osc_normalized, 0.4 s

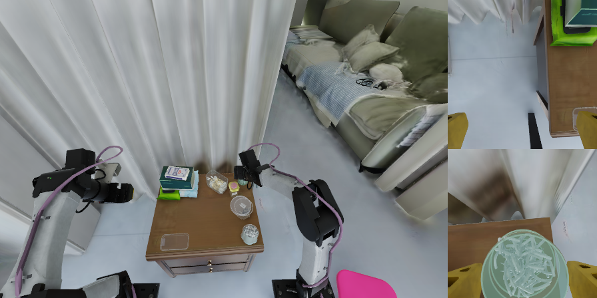R 465 -142 89, 64 5 -77, 1 -100 -5, 64. L 262 352 239, 42 0 -91, 0 -100 0, 85. Camera -89 -11 822, 70 -3 -71, -2 -100 2

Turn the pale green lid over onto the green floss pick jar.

[0.044, 0.020, -0.003, 0.000, 0.000, 0.000, -0.08, 0.000, 0.000, 0.000, 0.000, 0.000, 0.000, -0.80]
